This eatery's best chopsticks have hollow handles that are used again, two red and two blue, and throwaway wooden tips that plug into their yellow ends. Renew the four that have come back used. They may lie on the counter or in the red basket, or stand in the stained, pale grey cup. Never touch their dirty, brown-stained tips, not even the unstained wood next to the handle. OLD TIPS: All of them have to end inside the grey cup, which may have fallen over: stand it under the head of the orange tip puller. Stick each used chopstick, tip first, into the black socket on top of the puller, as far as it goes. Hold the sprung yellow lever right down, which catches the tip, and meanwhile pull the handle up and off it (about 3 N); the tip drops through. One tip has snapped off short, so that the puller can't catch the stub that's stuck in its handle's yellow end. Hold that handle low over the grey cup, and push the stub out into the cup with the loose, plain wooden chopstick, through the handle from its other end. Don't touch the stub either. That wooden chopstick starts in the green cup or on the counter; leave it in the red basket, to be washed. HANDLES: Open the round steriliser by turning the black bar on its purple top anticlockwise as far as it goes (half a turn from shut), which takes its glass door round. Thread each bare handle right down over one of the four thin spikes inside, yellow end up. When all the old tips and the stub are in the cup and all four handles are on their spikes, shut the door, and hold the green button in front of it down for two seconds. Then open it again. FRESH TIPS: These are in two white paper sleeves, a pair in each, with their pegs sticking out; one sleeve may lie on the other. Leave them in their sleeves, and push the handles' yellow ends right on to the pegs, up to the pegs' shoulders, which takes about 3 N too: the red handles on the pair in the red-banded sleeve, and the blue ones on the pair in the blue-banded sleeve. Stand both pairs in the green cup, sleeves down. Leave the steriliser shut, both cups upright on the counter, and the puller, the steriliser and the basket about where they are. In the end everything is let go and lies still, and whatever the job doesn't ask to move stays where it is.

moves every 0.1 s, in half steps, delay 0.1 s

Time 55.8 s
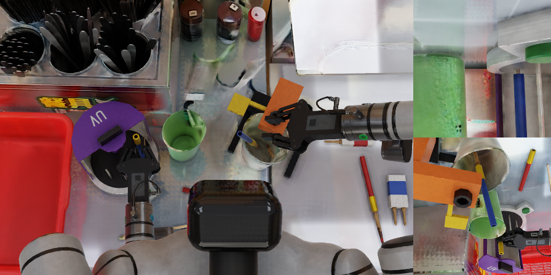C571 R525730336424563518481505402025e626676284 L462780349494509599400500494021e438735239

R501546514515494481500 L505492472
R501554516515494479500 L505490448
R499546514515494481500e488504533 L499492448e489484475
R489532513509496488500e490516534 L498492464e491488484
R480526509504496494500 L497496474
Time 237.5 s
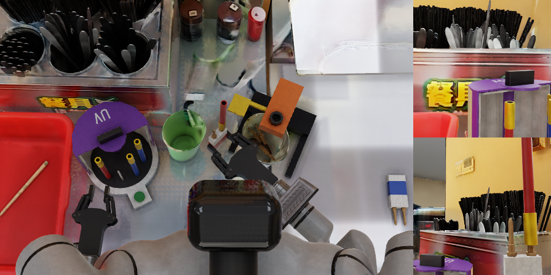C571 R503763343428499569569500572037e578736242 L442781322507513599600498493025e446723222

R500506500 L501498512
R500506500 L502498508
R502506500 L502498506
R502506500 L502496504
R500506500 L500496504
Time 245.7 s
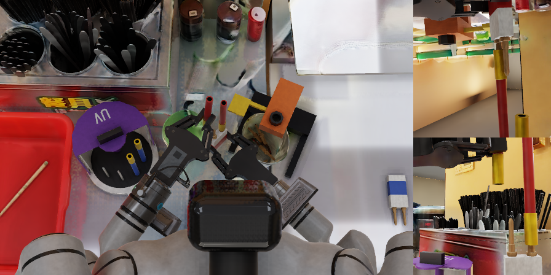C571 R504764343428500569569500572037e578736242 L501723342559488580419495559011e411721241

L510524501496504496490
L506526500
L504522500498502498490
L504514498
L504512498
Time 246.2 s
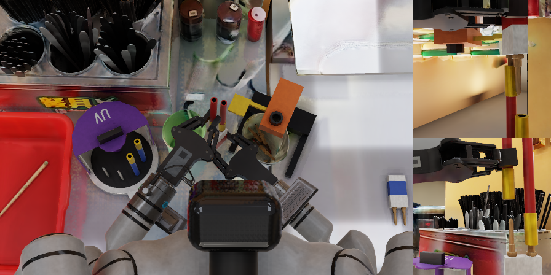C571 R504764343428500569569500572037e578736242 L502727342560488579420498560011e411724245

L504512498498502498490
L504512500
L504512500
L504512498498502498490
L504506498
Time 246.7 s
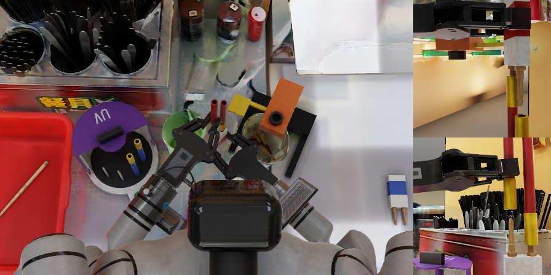C571 R504764343428500569569500572037e578736242 L503730342560488579420500561011e411724247

L504502498
hold
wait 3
L500504498
L500506496502502500490
L498508498
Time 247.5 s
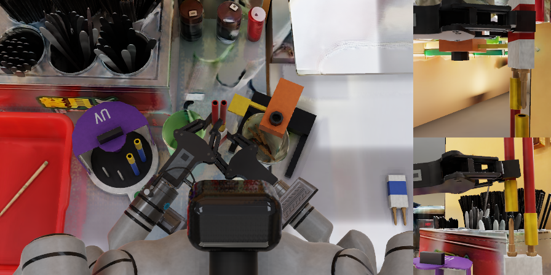C571 R504764343428500569569500572037e578736242 L503731342561488579421500561011e411725248

L498508500
L500508500
L500508498
L500508500
L500506500
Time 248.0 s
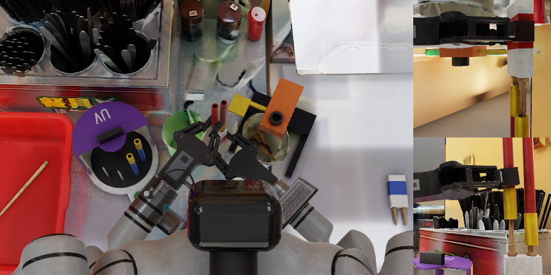C571 R504764343428500569569500572037e578736242 L503733342561488578421499562011e410725249

L500508500
L500510500
L500512500
L500510500
L502512500
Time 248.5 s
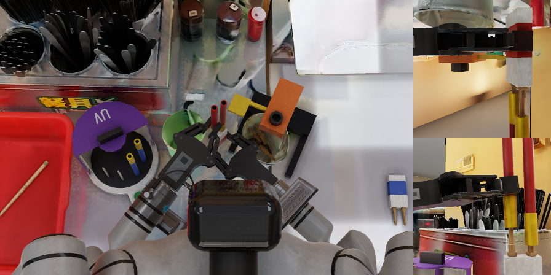C571 R504764343428500569569500572037e578736242 L503735342561487578421499561011e410725250

L502510500
L500512500
L500514500
L500516500e508504494
R500494500 L500520498e508504492
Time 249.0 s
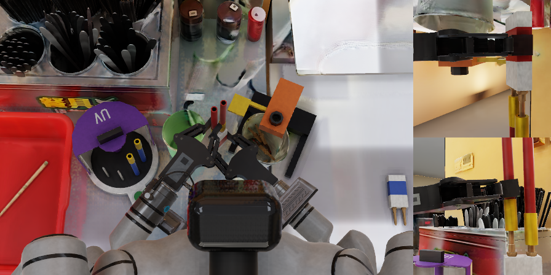C571 R504765343428501569569500572037e578736242 L503737342561486578421500562011e411726252

R500494500 L500522500
R500496500 L500522500
L500520500
L500518500
L500518500
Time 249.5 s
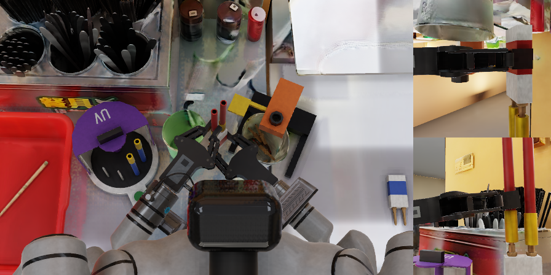C571 R504765343428501569569499572037e578736242 L503740342561486578421499561011e412727251

L500514500
R500496500 L500510500
R498496500 L500510500
R498496500 L500510500
R498496500 L500510500
R498496500 L500510500
R498496500 L500510500
L500510498
R500496500500500502514 L498510498
R500498498500500502513 L498510500
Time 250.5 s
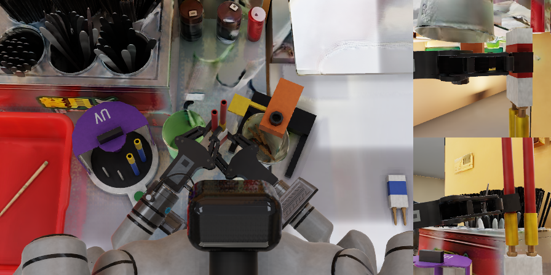C571 R504765343428501569569500572038e578736242 L503740342561486578421499561011e412727252

R500498498500500502511 L500510500
R504514500 L500494500
R504516500 L498492500
R504516500 L498492500
R504514500 L498492500
R519488485 L498494500
R534464470 L498494500
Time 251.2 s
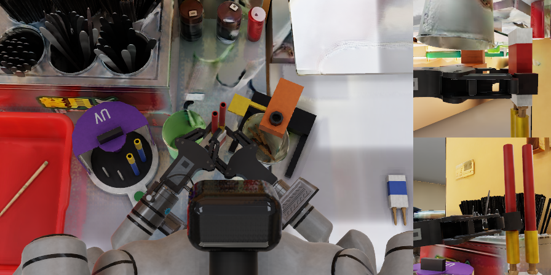C571 R503761343427497569569501573049e578735241 L503742342561488578421499562011e412727252

R548464458498500492500 L500494500
R552472455497500490500 L500494500
R540462462494500492500 L498494500
R529452473494502492500 L498494500
R517444487496502492500 L498492500
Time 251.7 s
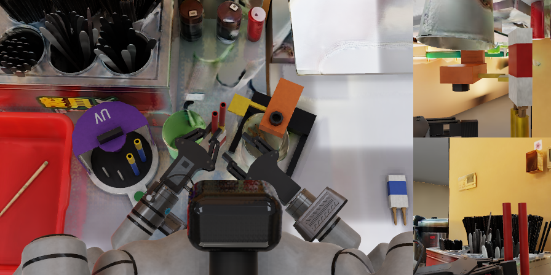C571 R512745334427498568568500573049e588725231 L503743342561488578421499562011e412727252

R508444496496500492500 L498492500
R487464515498500492500 L498492500
R474486529498500492500 L500494500
R476496533498502494500 L500494500
R480504529e510524541 L498494500
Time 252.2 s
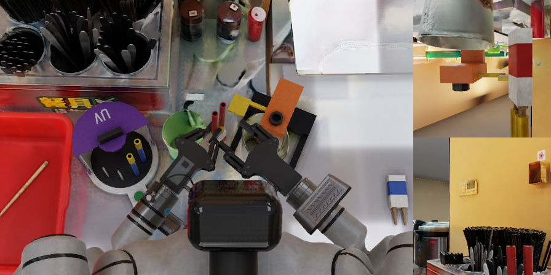C571 R509732336427501568568500573049e597722234 L503742342561488578421499562011e412727252

R485512525 L498494500
R487512523 L500494500
R489512519 L500494500
R493514518 L500494500
R495512516 L500496500
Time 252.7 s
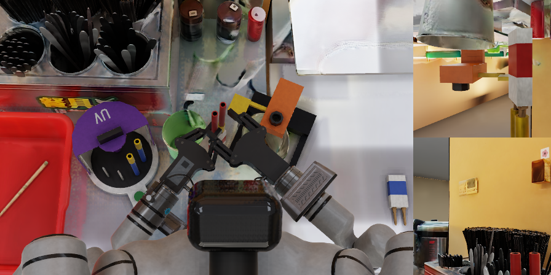C571 R503732341427501568568499573049e599726243 L503742342561488578421500562011e412727252

R495512516 L500496500
R495512516 L500496500
R497514516 L500496500
R501512512500502496495
R504512508500502496495
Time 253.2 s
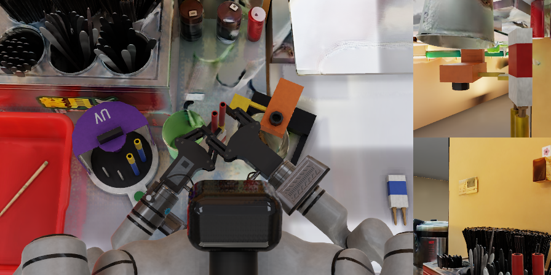C571 R501732343427501568568499573048e600728247 L503742342561488578421500562011e412727252

R506512506
R508512506
R508512504
R506512504
R506512506500502498495
R508512506500502498495
R510514507500504496495
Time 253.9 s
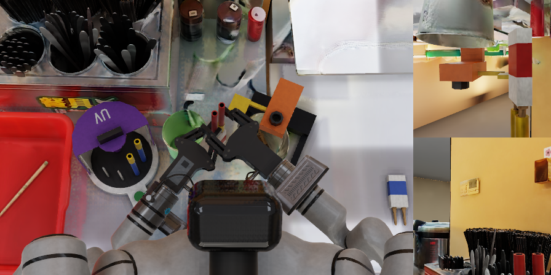C571 R501732343426501567567499574040e599728247 L503742342561487578421499562011e412727252

R508512506498504496495
R508512506498502496495
R506512506500502496495
R508512506500502496495
R508512506500502496495
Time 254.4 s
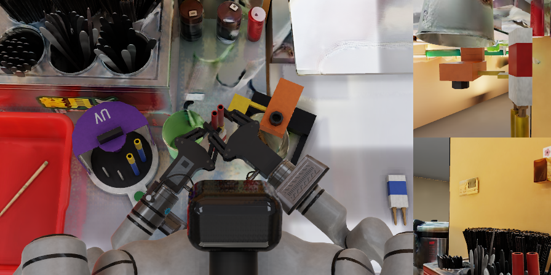C571 R501732343426501568568499574034e599728247 L503742342561487578421500562011e412727252

R508512504498502496495
R506512504498502498495
R506512504500502498495
R506512504500502496495
R506512504498502496495
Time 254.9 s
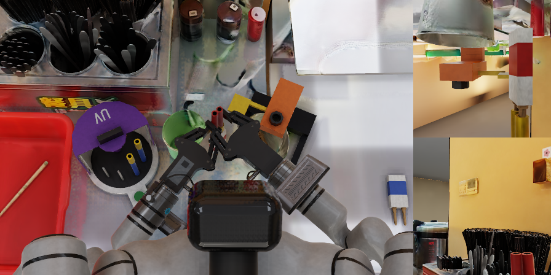C571 R501732343427501568568499574026e599728247 L503742342561487578421500562011e412727252

R506514504498502496495
R506514504500502496495
R506512504500502498508
R506512504
R506512504
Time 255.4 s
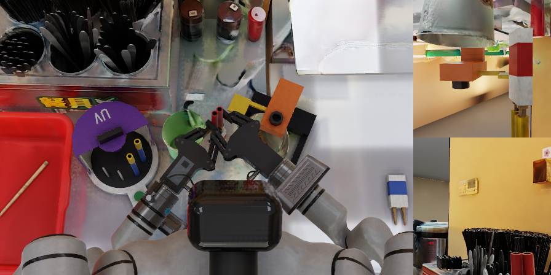C571 R501732343426501568568498574025e599728247 L503742342561487578421500562011e412727252

R506512504
R506512504
R504512504
R504510504
R504508502
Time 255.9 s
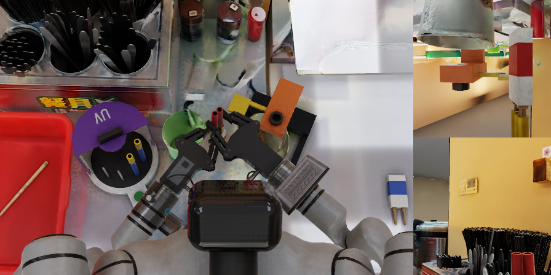C571 R501732343427501568568498573026e599729246 L503742342561488578421500562011e412727252

R504506502
R504506502e508498506
R504506502
R504508504
R504508504
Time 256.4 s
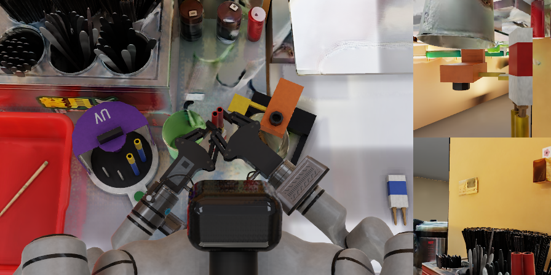C571 R501732343427501568568498573026e599728247 L503742342561488578421499562011e412727252

R504508504
R504508504
R504508504
R504508502
R504508502
R504508502
R504508502
R504508502
R504508502
R504508502
R504508502 L500500500500500500516
R504508502 L500500500500500500516
R504506502 L500500500500500500513
R498496500 L500512500
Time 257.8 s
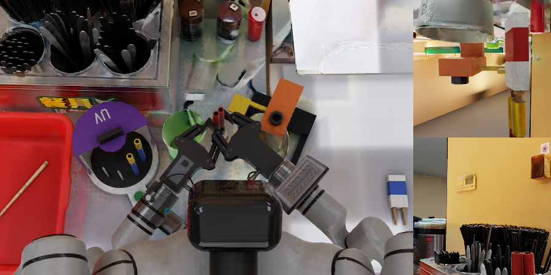C571 R502734343427502569569498573025e599728247 L503740342561486578421500561024e412727252

R498494500 L500510500
R498494500 L500506500
R498494500 L500506500
R498494500 L481512477502500504500
R498494500 L462518454504502508500
R498492498 L451524443503504512500
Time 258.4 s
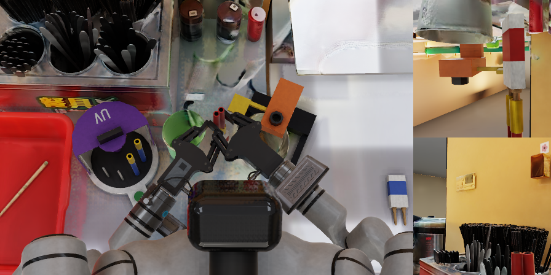C571 R502735344427503569569498573025e599728247 L501741339561486578421498562025e411726251

R498492498 L464516462503504510500
R498492500 L461528470505500514500
R498494500 L454538470509496518500e498482468
R498494500 L446548467509496522500e502482464
R498494500 L463530478505496514500
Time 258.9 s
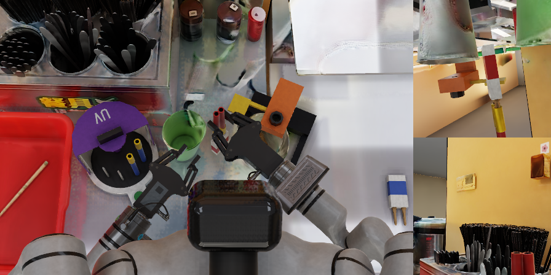C571 R502734344427502569569498573025e600728248 L490747330563488577423484561025e406719246

R490478503498498498500 L465536482503488514500
R482460509494494496500 L457548482505478516500
R482458505498492496500 L463546484503480514500
R469476512498492494500 L465542482501476514500
R455484522494494496500 L459548478499468518500
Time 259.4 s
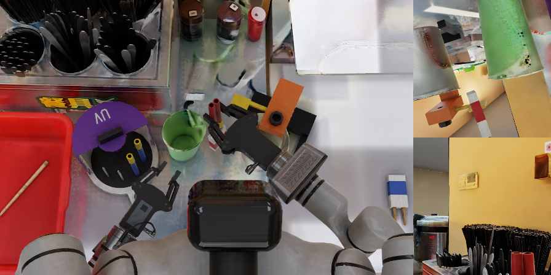C571 R499729346426508567567499574025e607726266 L479757325552493585418468547025e412719237

R465482514498494498500 L473538483495478510500
R463486512498494500500 L473534485497480510500
R455492522496494498500 L459546480499474518500
R463490514 L471538482495480514500e548502466
R461488514500496500500 L490512493514492547500e542496470
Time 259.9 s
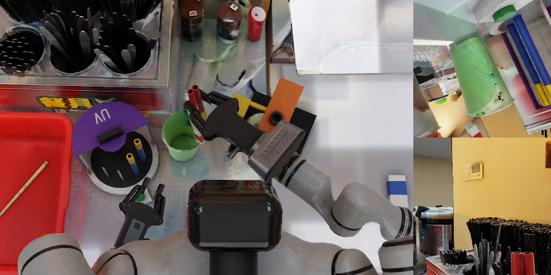C571 R490728351424512563564500577025e605725287 L471767321534500594415458531025e423720228

R453494524498496500500 L500502498530498588500
R443492527498494500500 L502506498533498600500
R443490525498494500500 L502506498533500600500
R463490512 L500508496533500600500
R484488501 L500508496533498600500
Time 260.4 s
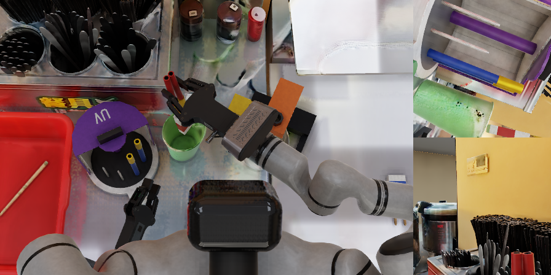C571 R481729357423515562562500578025e598724299 L471767321534500594473404509025e432720223

R494492498 L502504498535498600500e555500485
R496492498 L502502498535500600500e555502487
R496492498 L502504498533500600500
R496492498 L500504498533498600500
R496492498 L500502500535498600500
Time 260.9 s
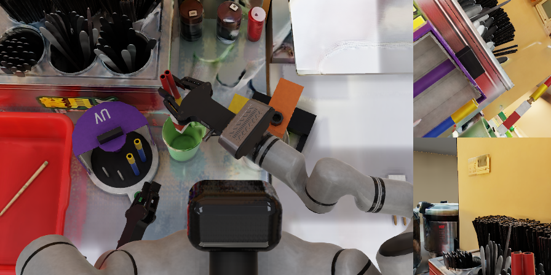C571 R480729357422515561562501578025e597724301 L471767320533500594562425478025e443720220

R496492498 L500502500535500600500
R496494498 L484522491517492567500
R496496498 L467540482500480532500
L455550482495476522500
L453546488495478522500e514506505
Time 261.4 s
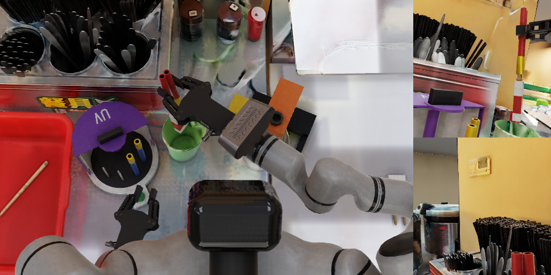C571 R479728357422515561562501579025e597724301 L467772318526504597595481476025e452721220

L458540508493480522500e506506506
L467536520493486518500
L477526521495490514500
L487516523496492508500
L497506526498496504500
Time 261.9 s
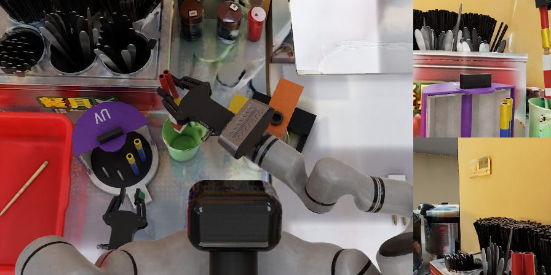C571 R479728357422515561562501579025e597724301 L459780321511510599599496489025e455723222

L499504522498498504500e486504501
L501506518e478502501
L499506512498498502500
L497506510
L499504510
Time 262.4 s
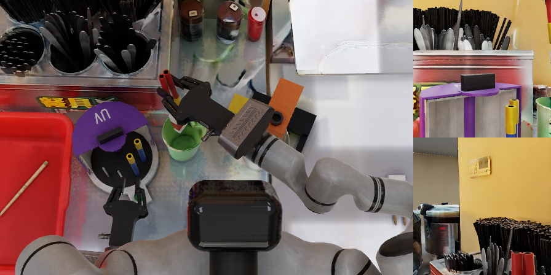C571 R479728357422515561562501579025e597724301 L459781326509511599600499491025e454723222

L499504510498498502500e484502501
L499504510e480502501
L500506506
L498506502
L500504500
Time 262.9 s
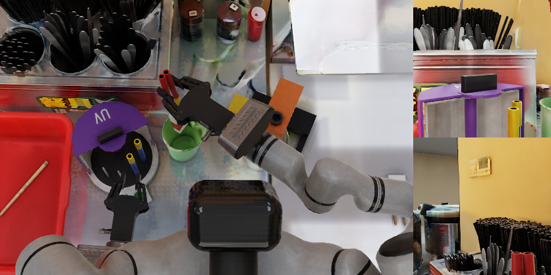C571 R479728357422515561562501579025e597724301 L459781329508512599600500492025e452724223

L500504498
L500506498
L500506498
L500504498
L498504498
L498504498
L500504498
L500504498
L500506498
L500506496
L500506496
L500504498
L500504498
L500504498
L500504498
L500504498
L498504498
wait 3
R498518502496502500500
R496536504494502500500
R498562502
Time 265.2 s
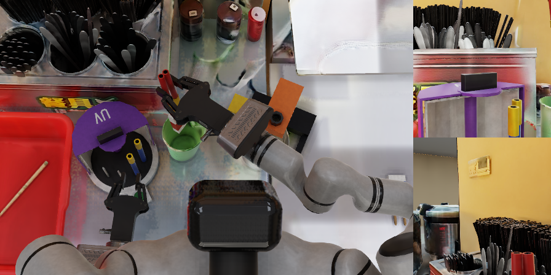C571 R479729357422515561562502578025e596725300 L459781329508512599600500492025e452724223

R500574500
R502558498
R502554498
R500564498
R502558500
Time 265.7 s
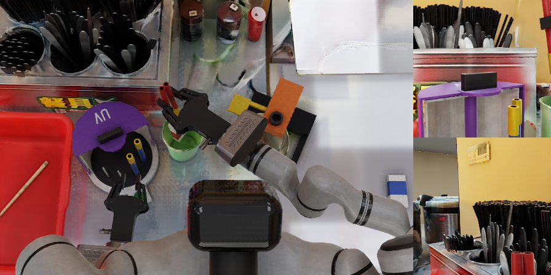C571 R478746358422516561562502578025e594732289 L459781329508512599600500492025e452724223

R500544500
R502540500
R504544500
R502534500
R500526500
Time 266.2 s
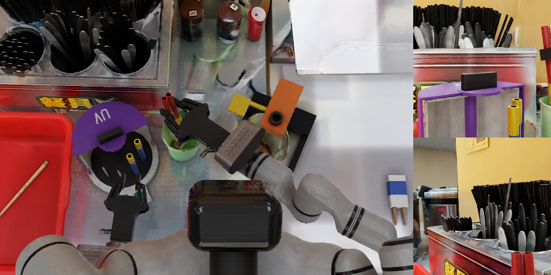C571 R479755358422516561562503578025e590737281 L459781329508512599600500492025e452724223

R500520500
R500518498
R502518500
R502516500
R502516500
